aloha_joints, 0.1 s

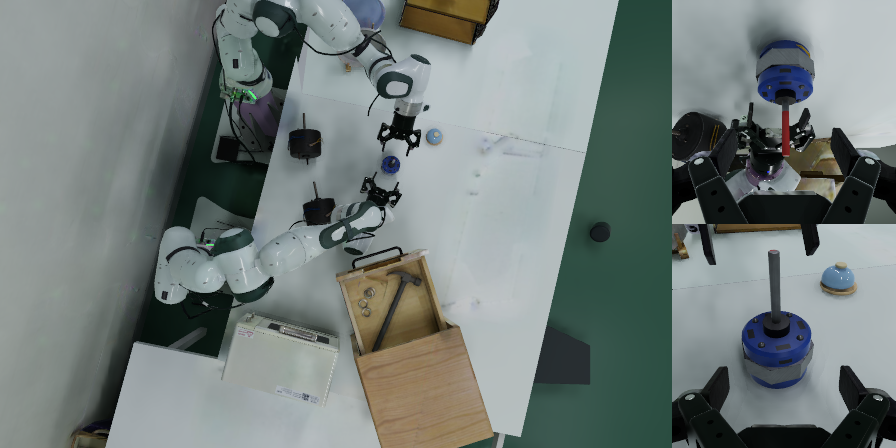R joints 6 42 28 -96 86 149 -129, 628 102 51, 18 89 -43, 98 -20 0, 88. L joints 21 24 -33 -109 -43 128 -71, 629 185 113, 4 -71 -70, 100 5 0, 87. Camera 503 -193 1554, -1 5 -100, 97 25 0
[0.359, 0.420, -0.567, -1.898, -0.750, 2.231, -1.234, 0.99, 0.101, 0.737, 0.494, -1.674, 1.506, 2.595, -2.252, 1.00]

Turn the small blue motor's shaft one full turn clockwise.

[0.359, 0.420, -0.567, -1.898, -0.750, 2.231, -1.234, 1.00, 0.110, 0.742, 0.498, -1.670, 1.515, 2.607, -2.259, 1.00]
